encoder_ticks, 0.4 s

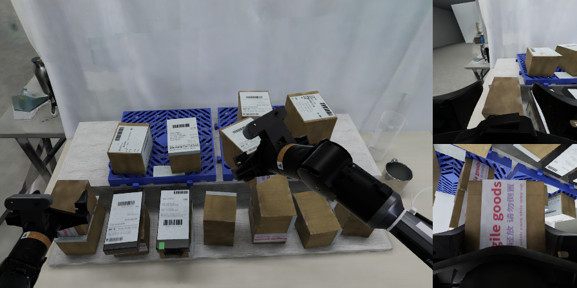R joints 26 74 -75 -20 47 19, 317 -90 350, 71 32 -63, -47 88 -8, 76. L joints 25 58 -16 49 -30 -35, 300 352 230, 96 5 -26, 3 -100 -7, 100. Camera -131 0 828, 71 -1 -71, -2 -100 0
2347,2889,1197,1824,2577,2264,76,2337,2707,1865,2605,1712,1655,100

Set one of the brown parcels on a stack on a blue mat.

2403,2978,1075,1748,2618,2345,60,2407,2760,1840,2697,1627,1588,100
